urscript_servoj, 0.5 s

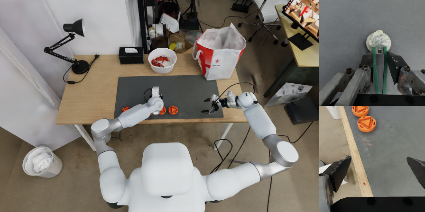R joints 22 19 -61 80 54 -12 -62, 544 -284 125, 27 69 -67, 93 -36 0, 88. L joints -11 -70 57 -77 -111 18 -59, 717 27 33, 71 -2 -71, -3 -100 0, 24. Camera -110 22 1262, 51 -1 -86, -4 -100 -1
servoj([0.3854, 0.3270, -1.0685, 1.3912, 0.9396, -0.2141, -1.0758]) # right
rq_move(34) # right
servoj([-0.1941, -1.2182, 0.9871, -1.3468, -1.9291, 0.3202, -1.0318]) # left
rq_move(195) # left

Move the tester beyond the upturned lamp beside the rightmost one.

rq_move(33) # right
servoj([-0.1756, -1.3024, 0.9602, -1.2820, -1.9080, 0.3233, -1.0595]) # left
rq_move(214) # left
